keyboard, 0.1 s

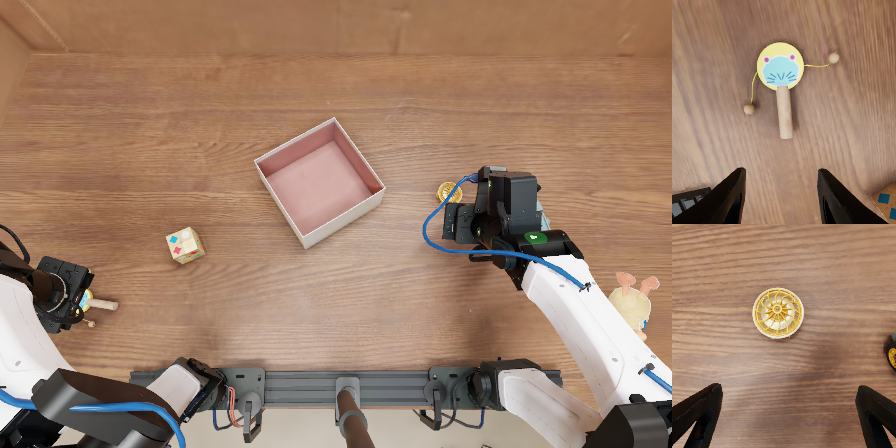R 267 700 250, 1 86 52, 100 0 -1, 82. L -427 671 84, -17 98 4, 25 1 97, 42. Camera 791, 2 95 31, 100 -2 0

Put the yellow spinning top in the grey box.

R> f1 w1 x1 L> a1 f3 x1
